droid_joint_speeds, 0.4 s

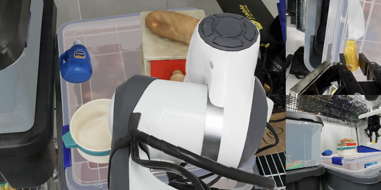R joints 0 -4 -13 -117 -1 122 63, 559 -132 339, 15 -3 -99, 96 23 14, 26. Camera 147 4 1030, 62 -5 -79, -8 -100 0

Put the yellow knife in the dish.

[0.12, -0.02, 0.11, 0.04, -0.24, 0.21, -0.24, 1.00]
